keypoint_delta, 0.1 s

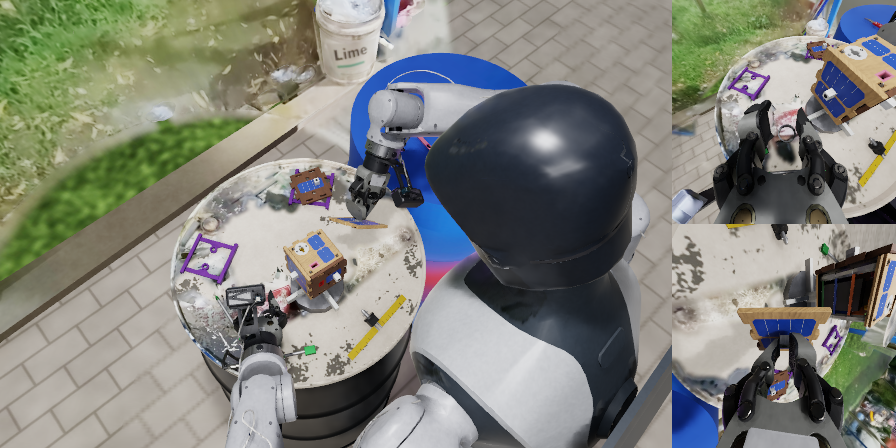R 55 1069 668, -29 76 -59, -75 -56 -36, 12. L -148 1050 461, -14 37 92, 99 -1 16, 32. Camera 1192, 0 86 52, 100 0 0

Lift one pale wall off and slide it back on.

R497490493503512524526527523 L500500500504500501495500499
